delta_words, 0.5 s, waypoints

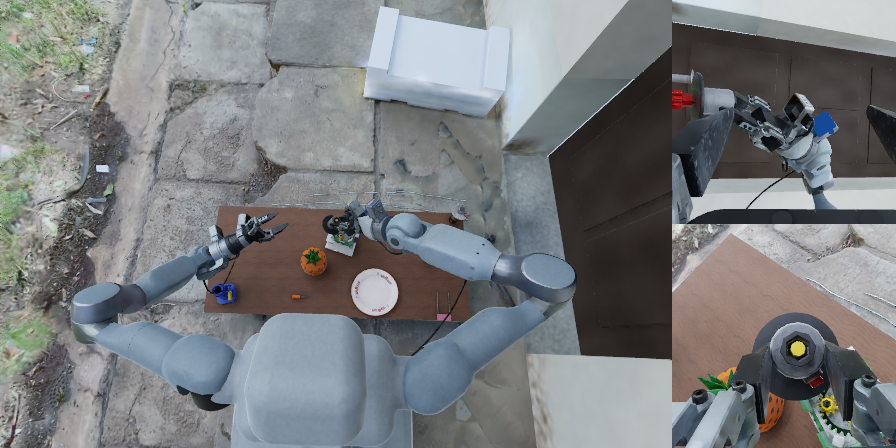R -5 1150 386, -63 71 33, 67 27 69, 34. L -174 1097 377, 89 -19 41, -25 -97 8, 84. Camera 1529, 0 95 31, 100 0 0

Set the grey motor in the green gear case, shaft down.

R right 20 down 14 near 1 tipaway 2 ccw 4 tipright 13 close 14 L right 0 open 1
